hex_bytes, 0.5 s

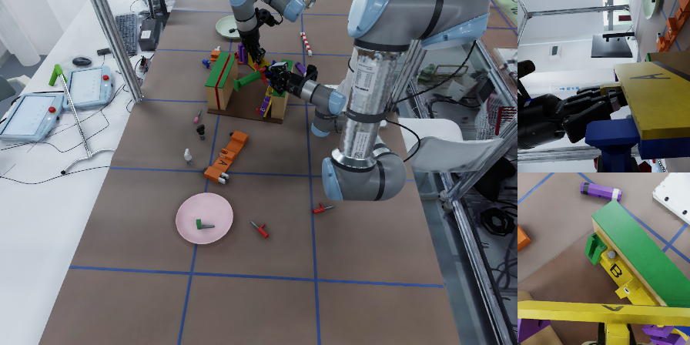R -11 800 1129, 20 97 16, 61 0 -79, 21. L 24 774 1023, -82 -1 58, -4 100 -4, 26. Camera 1026, 0 82 58, 100 0 0

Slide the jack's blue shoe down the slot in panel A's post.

800800800800800800FF77EF7A0814800800800FEC
